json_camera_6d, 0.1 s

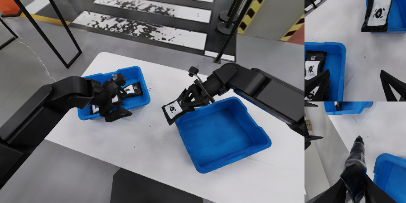R 115 12 485, -73 54 42, 60 19 78, 25. L -94 7 489, 66 21 72, 30 81 -51, 88. Base. Camera 600, 0 -50 -87
{"right": {"position": [0.115, 0.012, 0.485], "rotation": [-0.340, -0.817, 0.466, 0.598, 0.195, 0.777], "gripper": 0.025}, "left": {"position": [-0.094, 0.007, 0.489], "rotation": [0.686, -0.548, -0.478, 0.296, 0.811, -0.505], "gripper": 0.088}, "base": [0.000, 0.000, 0.000]}

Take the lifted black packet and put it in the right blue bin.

{"right": {"position": [0.128, 0.016, 0.481], "rotation": [-0.338, -0.820, 0.463, 0.588, 0.200, 0.784], "gripper": 0.019}, "left": {"position": [-0.101, 0.006, 0.494], "rotation": [0.696, -0.543, -0.470, 0.280, 0.808, -0.518], "gripper": 0.089}, "base": [0.000, 0.000, -0.002]}
